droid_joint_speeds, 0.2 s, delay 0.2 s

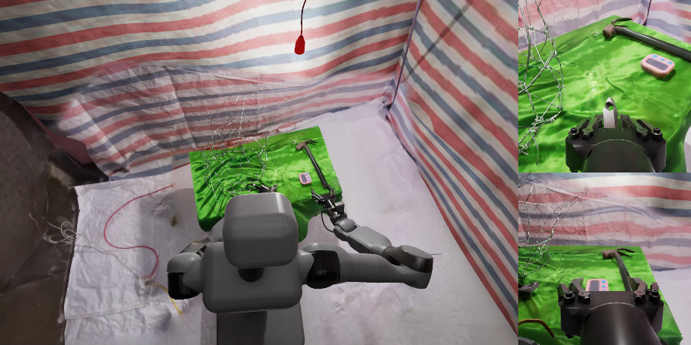R joints -78 16 -4 102 61 24 13, 466 -360 127, 91 20 -36, 22 -98 0, 77. L joints 42 -82 23 -84 -35 39 -21, 511 -133 19, 59 -41 -70, -56 -83 1, 29. Camera -135 -31 1480, 46 -2 -89, -8 -100 -2

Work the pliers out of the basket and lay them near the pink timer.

[0.00, 0.00, 0.00, 0.00, 0.00, 0.00, 0.00, 0.12, -0.37, -0.26, 0.20, 0.52, -0.22, -0.15, -0.05, 1.00]
